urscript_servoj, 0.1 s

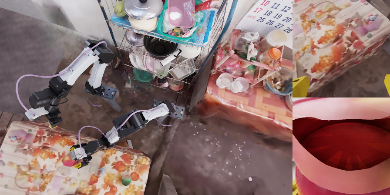R joints 134 138 76 55 0 3, -435 215 -112, -70 71 -13, 71 70 -4, 71. L joints 150 54 45 -31 0 0, -259 381 12, -67 39 -64, 51 86 0, 93. Camera -212 -145 868, 23 7 -97, 27 -96 0
servoj([2.3384, 2.4070, 1.3277, 0.9545, -0.0080, 0.0464]) # right
rq_move(63) # right
servoj([2.6162, 0.9422, 0.7852, -0.5340, 0.0054, 0.0025]) # left
rq_move(3) # left

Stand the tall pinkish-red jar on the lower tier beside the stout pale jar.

servoj([2.3359, 2.3343, 1.3133, 0.8544, -0.0084, 0.0453]) # right
rq_move(174) # right
rq_move(0) # left
